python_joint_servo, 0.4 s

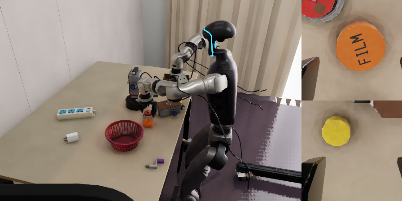R joints -106 -57 98 -25 20 28 69, 237 -77 97, 0 -3 -100, 71 70 -2, 59. L joints -85 59 -81 11 -13 14 -75, 304 163 67, -4 -11 -99, -96 29 1, 68. Camera -97 1120 756, 32 -80 -51, -93 -37 0
right.servo_j([-1.853, -0.989, 1.711, -0.444, 0.344, 0.495, 1.197])
right.gripper.move(0.059)
left.servo_j([-1.490, 1.035, -1.405, 0.197, -0.235, 0.251, -1.308])
left.gripper.move(0.068)

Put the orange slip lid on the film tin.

right.gripper.move(0.060)
left.servo_j([-1.503, 1.021, -1.458, 0.128, -0.150, 0.308, -1.285])
